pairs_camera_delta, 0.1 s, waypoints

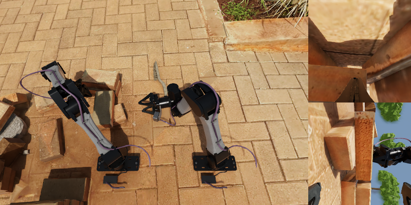R -60 22 991, -98 19 5, -13 -46 -88, 90. L -352 -39 1027, 52 35 78, -17 -85 50, 0. Camera 966, -2 -47 -88

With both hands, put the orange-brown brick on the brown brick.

R: position x=-2 y=+7 z=+3 rotation rx=-0.8 ry=-0.4 rz=-1.5 | L: position x=+0 y=+0 z=-2 rotation rx=+0.7 ry=-0.1 rz=+0.4
